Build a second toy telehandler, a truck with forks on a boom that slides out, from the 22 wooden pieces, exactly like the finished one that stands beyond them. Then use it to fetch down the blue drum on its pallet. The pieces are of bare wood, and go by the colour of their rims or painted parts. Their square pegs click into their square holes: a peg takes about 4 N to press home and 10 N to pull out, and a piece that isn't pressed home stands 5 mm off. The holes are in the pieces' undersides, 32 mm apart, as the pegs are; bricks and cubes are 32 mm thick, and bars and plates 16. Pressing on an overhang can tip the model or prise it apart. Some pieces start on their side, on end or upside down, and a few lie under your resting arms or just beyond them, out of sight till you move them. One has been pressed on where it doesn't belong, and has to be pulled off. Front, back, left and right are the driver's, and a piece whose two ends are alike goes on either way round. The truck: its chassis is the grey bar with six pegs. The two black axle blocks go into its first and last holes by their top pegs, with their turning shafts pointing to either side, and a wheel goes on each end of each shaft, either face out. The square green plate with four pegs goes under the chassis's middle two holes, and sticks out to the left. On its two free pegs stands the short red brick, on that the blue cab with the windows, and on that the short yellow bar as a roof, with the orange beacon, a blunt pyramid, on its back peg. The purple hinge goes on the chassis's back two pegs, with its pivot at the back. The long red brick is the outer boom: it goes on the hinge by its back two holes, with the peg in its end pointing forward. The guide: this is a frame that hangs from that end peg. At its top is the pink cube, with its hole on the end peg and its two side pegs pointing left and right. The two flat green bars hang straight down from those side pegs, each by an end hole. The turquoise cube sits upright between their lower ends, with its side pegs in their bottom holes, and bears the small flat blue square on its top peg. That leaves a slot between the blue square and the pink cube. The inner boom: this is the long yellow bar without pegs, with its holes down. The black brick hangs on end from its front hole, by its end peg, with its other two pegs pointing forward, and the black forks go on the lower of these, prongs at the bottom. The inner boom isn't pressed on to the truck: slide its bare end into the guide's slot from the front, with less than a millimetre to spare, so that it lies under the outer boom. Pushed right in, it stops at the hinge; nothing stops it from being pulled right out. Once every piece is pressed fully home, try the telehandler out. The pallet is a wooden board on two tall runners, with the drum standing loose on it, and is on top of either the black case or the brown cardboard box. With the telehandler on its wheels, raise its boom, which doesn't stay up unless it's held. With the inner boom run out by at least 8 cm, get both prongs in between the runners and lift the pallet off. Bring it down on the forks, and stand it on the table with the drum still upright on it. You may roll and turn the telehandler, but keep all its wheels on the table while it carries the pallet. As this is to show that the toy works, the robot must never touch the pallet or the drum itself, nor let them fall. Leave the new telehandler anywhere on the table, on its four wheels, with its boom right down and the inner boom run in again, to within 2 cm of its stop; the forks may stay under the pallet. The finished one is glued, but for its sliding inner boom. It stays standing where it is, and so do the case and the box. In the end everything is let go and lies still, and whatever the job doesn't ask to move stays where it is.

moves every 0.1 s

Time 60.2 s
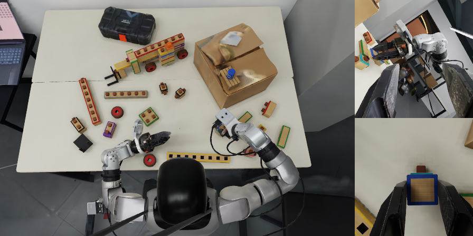C571 R537747326466587535571499570030e575699274 L487719311593475526493417445046e436735257

R502498501
R501497502
R501498501
R501498501
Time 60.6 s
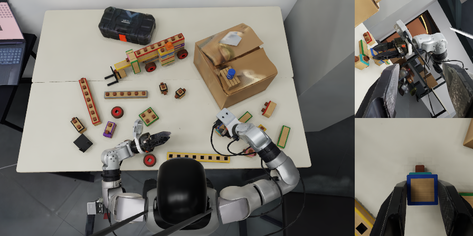C571 R537747326466587536572499570030e575699274 L487719311593475526493417445046e436735257

R501498501
R500498501
hold
hold
hold
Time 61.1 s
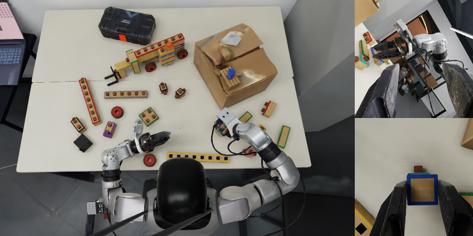C571 R538747326466587536572500569030e575699273 L487719311593475526493417445046e436735257

hold
R499502501
R497504502502499501490
R497506501
R498507501
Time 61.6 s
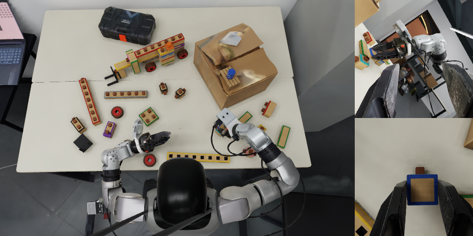C571 R537748326464586537572501569030e575699273 L487719311593475526493417445046e436735257

R499504501
R500503501
R501502500
R501502500
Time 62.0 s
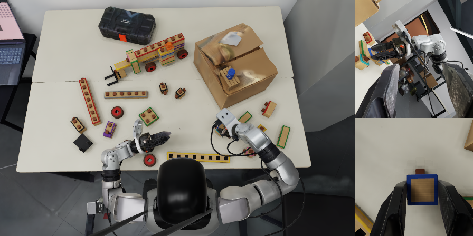C571 R537748327464586537572500570030e575700273 L487719311593475526493417445046e436735257

R501502500
R501502500
R501502500
hold
hold
